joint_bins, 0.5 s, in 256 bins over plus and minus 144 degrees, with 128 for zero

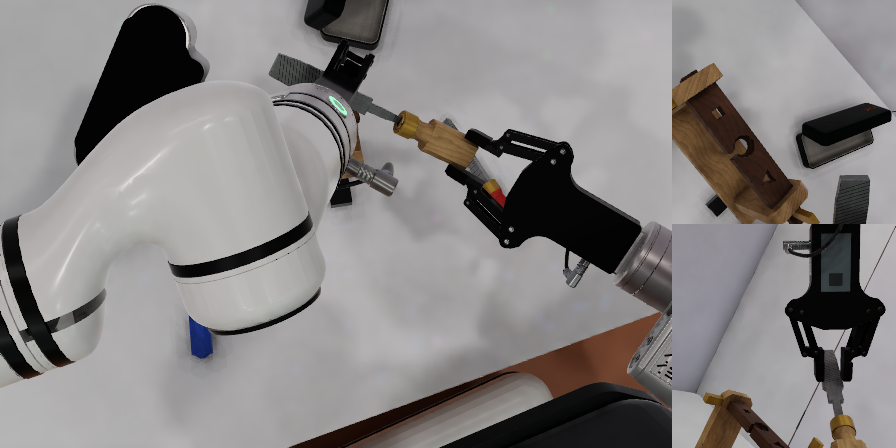R joints -20 86 -148 -96 -150 44 142, 287 -123 232, 83 56 -4, 52 -74 44, 25. L joints -90 -79 135 101 -73 -72 -135, 357 -41 287, 35 -29 -89, 52 -73 45, 19. Camera 163 46 923, 17 -7 -98, -41 -91 0

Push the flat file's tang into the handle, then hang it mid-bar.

128 128 128 128 128 128 128 0 128 128 129 128 129 128 128 0
